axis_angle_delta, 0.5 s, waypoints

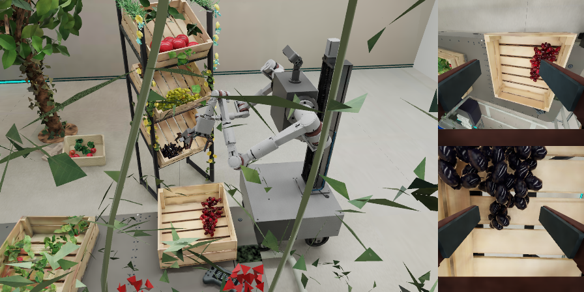R 677 -466 11, 54 -37 -75, 42 -65 63, 77. L 551 176 409, 33 12 -94, -94 -2 -33, 76. Camera 582 1624 1419, -8 -82 -56, -99 10 0

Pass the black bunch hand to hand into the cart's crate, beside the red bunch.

right position: 1.1 -0.8 -1.5; rotation: 0.02 -0.69 0.72 0.1; gripper: 7.8
left position: -0.1 -0.3 -0.2; rotation: 0.20 0.23 -0.95 0.7; gripper: 7.8
